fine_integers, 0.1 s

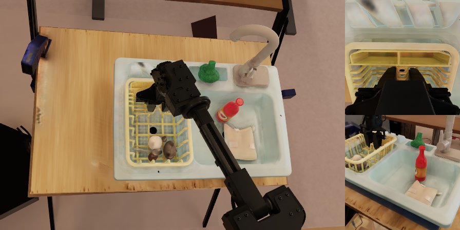R 351 113 98, -5 -1 -100, -4 -100 1, 18. Camera 136 258 780, 26 -24 -93, -9 -97 22
35122,11336,9779,31266,-621,-713,1778

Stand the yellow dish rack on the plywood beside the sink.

35290,11301,13994,31368,-604,-141,0
